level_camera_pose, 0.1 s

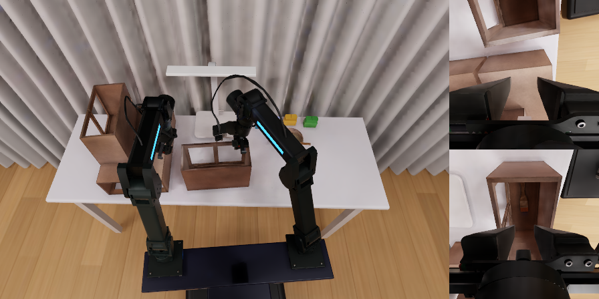R 30 860 547, -19 98 -2, 5 -1 -100, 27. L -230 865 533, -9 100 -1, -11 -2 -99, 35. Camera 1121, -2 85 52, 100 2 0
R508715387481598498505499400027 L443716383491600499489498401035

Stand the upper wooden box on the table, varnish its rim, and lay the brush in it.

R507715387480598498506499400028
